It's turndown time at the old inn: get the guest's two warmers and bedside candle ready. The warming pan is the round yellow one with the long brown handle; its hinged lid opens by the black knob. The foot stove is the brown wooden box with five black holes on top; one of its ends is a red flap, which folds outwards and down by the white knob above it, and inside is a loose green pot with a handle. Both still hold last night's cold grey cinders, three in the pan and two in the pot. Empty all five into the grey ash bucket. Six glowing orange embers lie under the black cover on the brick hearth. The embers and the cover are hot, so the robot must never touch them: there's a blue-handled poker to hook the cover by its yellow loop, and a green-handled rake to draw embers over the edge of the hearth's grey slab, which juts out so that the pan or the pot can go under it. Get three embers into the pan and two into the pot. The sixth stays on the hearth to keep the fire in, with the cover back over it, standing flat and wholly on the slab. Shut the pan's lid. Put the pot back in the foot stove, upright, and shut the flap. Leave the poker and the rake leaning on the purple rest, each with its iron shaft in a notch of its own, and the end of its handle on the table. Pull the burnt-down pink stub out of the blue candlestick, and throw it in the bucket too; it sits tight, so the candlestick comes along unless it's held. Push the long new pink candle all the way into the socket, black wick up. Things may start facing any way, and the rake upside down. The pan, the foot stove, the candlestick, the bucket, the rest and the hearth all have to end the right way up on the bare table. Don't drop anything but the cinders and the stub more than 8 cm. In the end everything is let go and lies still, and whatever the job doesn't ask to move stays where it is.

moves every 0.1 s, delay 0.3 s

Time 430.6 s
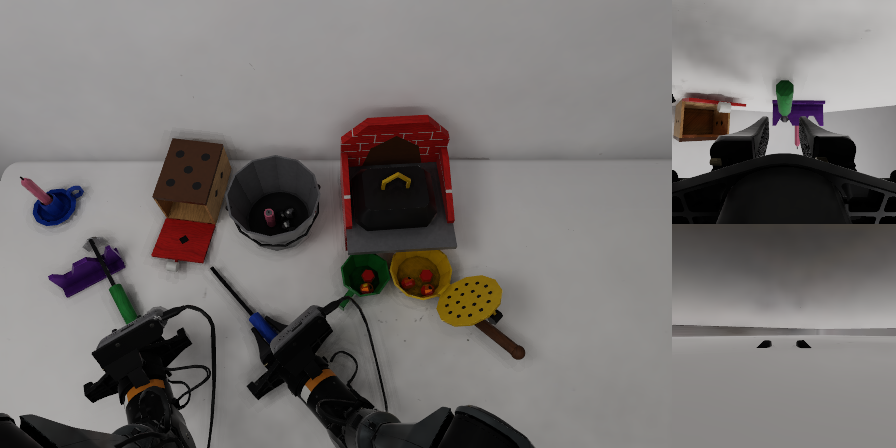C563 R470690302437539568427499432019 L422679298453548574416500446031

R499498503501501501516
R500499502500500501513
hold
hold
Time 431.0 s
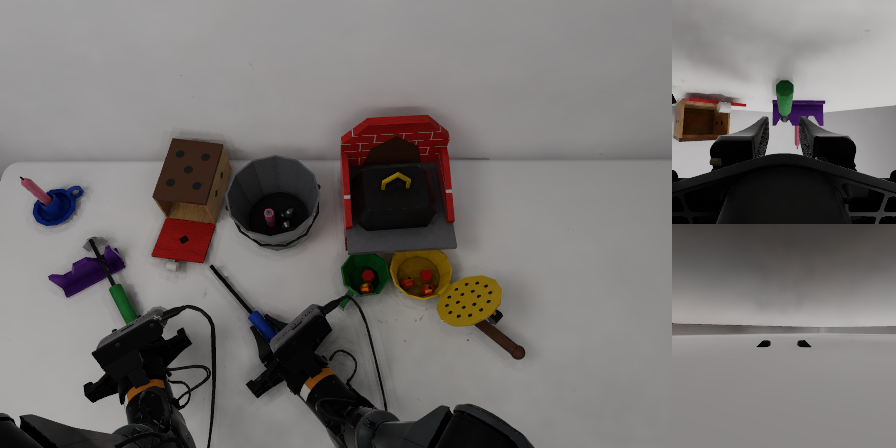C563 R469689303437537568426499432032 L422679298453548574416500446031

hold
R500502499
hold
hold
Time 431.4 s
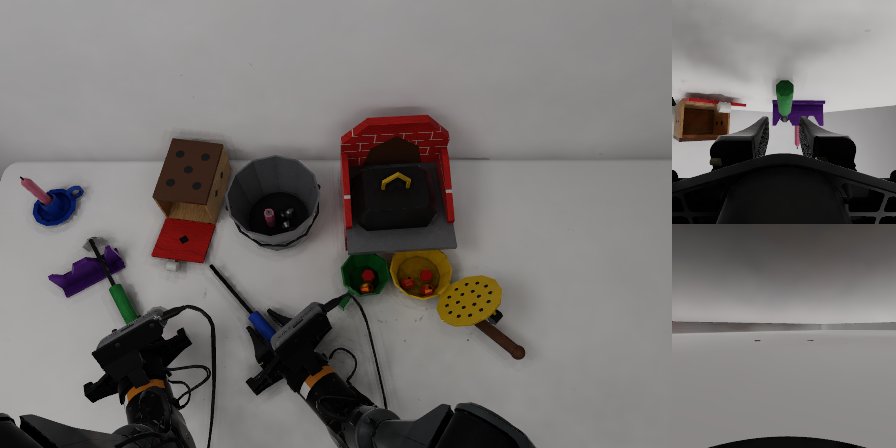C563 R470689303437536568426498433033 L422679298453548574416500446031

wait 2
R501497498 L501499500500500498509
R502493498 L502498500500500497509
R505482495 L506496501501500491505
R508472492 L510494501501501486500
R515471491500500497500 L513493501501501481500
R520477492500500495500 L515492501501501479500
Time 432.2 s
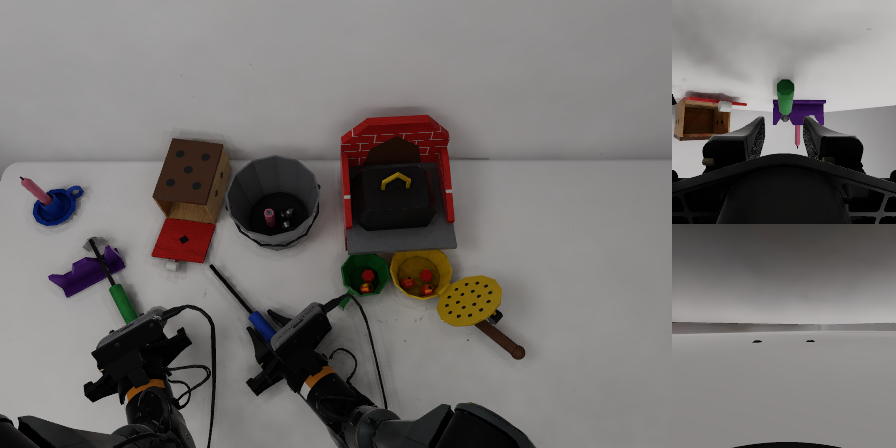C563 R470688303437537568426498432033 L423678299454548575415502447040

R531486492499499491500 L516492501501501478500
R539492493499499489500 L517492501501501478500
R544494493499499488500 L517492501500502478500
R544493490499498488500 L518492500499502478500
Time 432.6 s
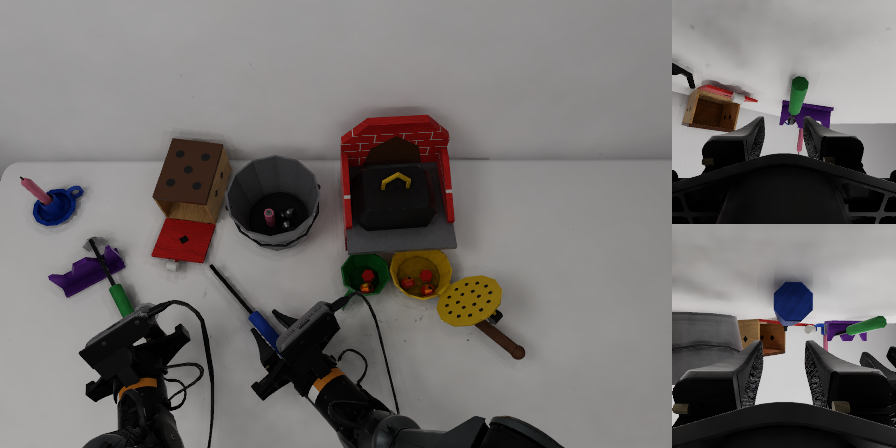C563 R475680300437539567427500432033 L427676299465555576417519448040

R543491488499498489500 L519492501498502479500
R543491487499498489500 L520492501498502479500
R543491487500498490500 L522492502497502479500
R544490486500498490500 L524490504496503478500
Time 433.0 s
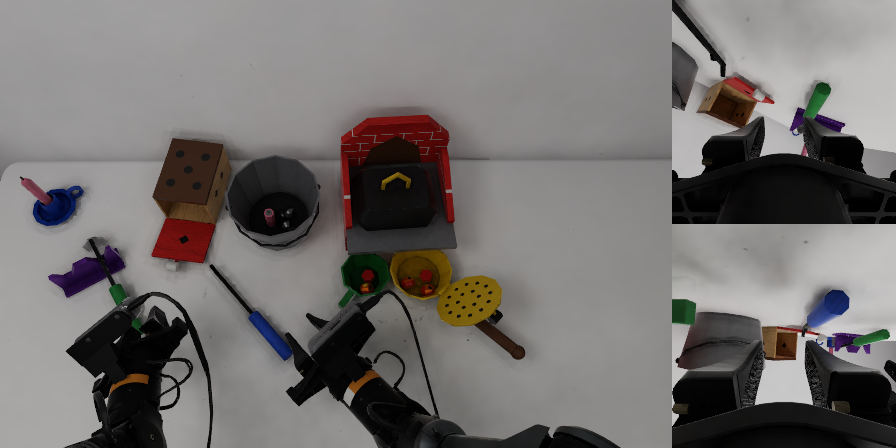C563 R489678298442548566428508431033 L431673299479562576423537449040

R543490485501498491500 L526489505494504479500
R543490484501499491500 L527489506493504480500
R543490484501499492500 L529491505491504482500
R543489484501500492500 L529492505489505483500
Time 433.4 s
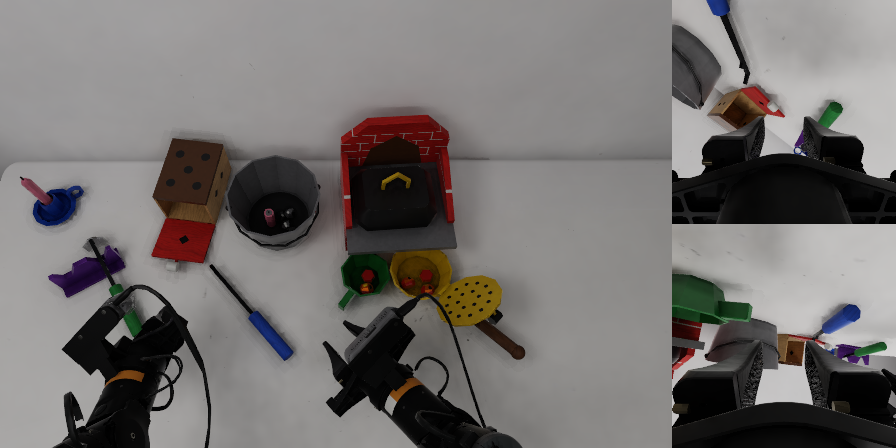C563 R503674294446554565430514430033 L437672299495568573432551447040

R543489484502501493500 L529493504487505485500
R543490484502501493500 L528495504485505487500
R543491484503502493500 L528497503483506491500
R543491484503502493500 L527501502482506493500
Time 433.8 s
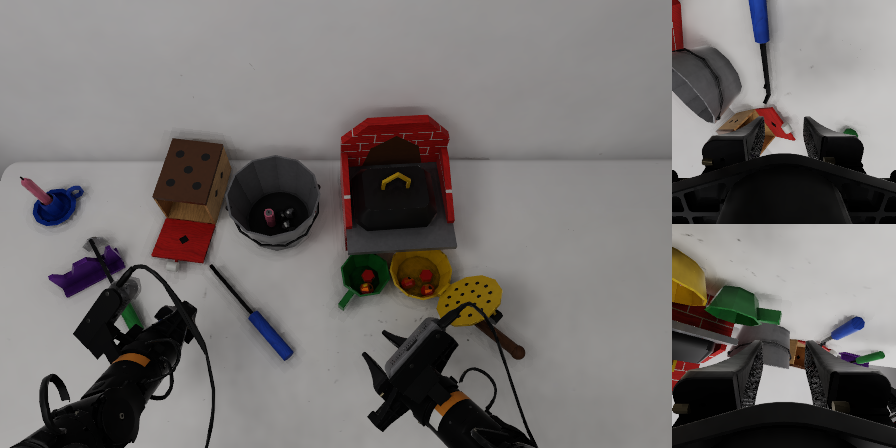C563 R517670289450557566431520430033 L446671300511576564439556444040

R544492485503503493500 L526504501481505496500
R544493487503504493500 L524506500480505498500
R545496489503505491500 L523507501480506501500
R545499491503506490500 L524508500480506503500
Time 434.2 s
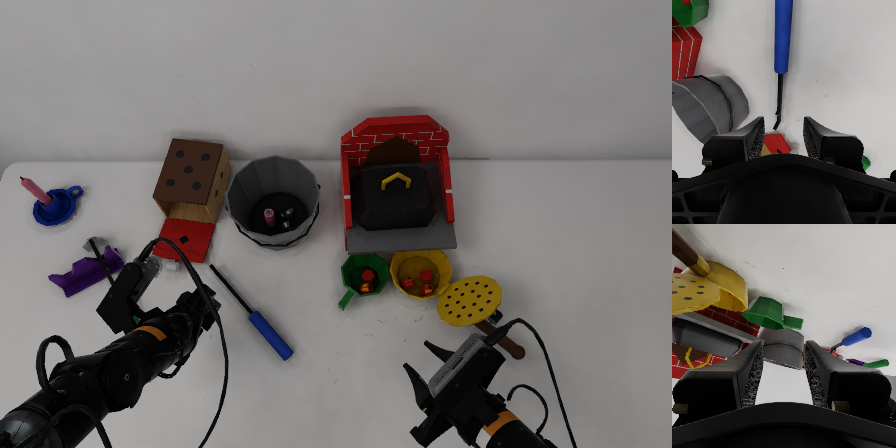C563 R531666285456557569430527434033 L454671300521585548440550437040

R544505497501507488500 L524509499481506505500
R543509502499507487500 L523510498482506507500
R536515509495505487500 L521510498483505509500
R528518512493503488500 L518509498485504510500
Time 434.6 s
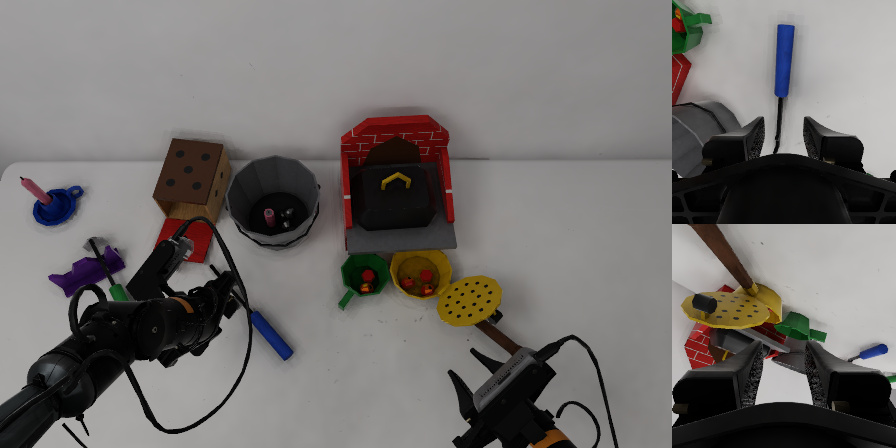C563 R545665283467558574428536440033 L461674301521594527435534432040

R519517513493501490500 L514507498488503509500
R512516513493500492500 L511505498491502508500
R508514512494500494500 L509503498493501506500
R506513510495499495500 L508502499494501506500
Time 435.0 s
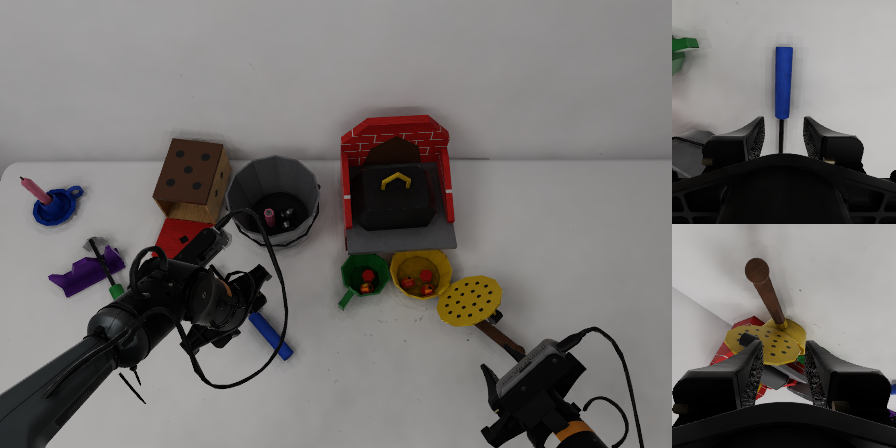C563 R555670287478566572430541442033 L467678301512599510429516432040

R505511508495499496500 L507501499495501505500
R504510506496499496500 L506500499496501504500
R503509506496500496500 L506499499496500504500
R503507503497500497500 L505498499497500503500
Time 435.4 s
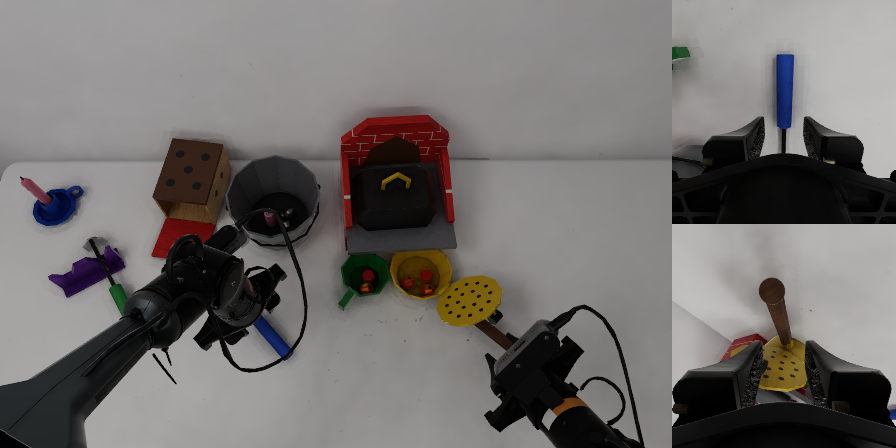C563 R557673291482571568433542439033 L469680302506600504427508432040

R503507503497500498500 L504498499497500503500
R502507504497500499500 L504499499498500503500
R502507504497500499500 L504499499498500503500
R501505502 L504498499
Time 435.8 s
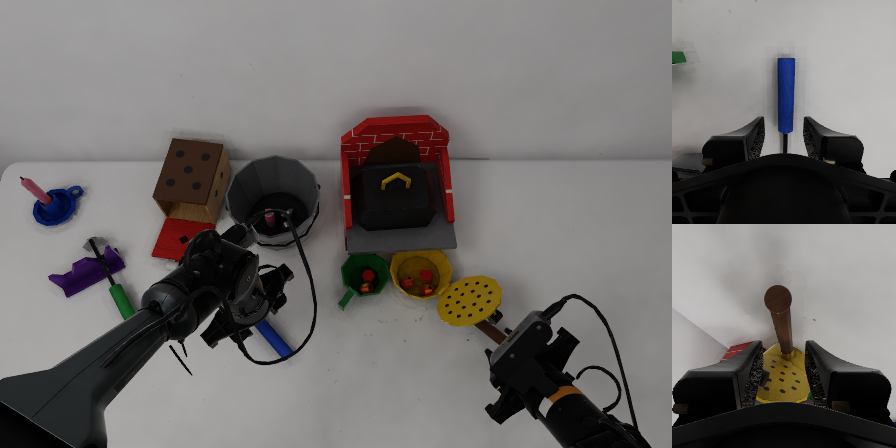C563 R557675292483573567435542437033 L470681302503600502426504432040

R501504500 L503497499
R501503499 L503496499
R501502499 L502496499
R501502499 L502495499
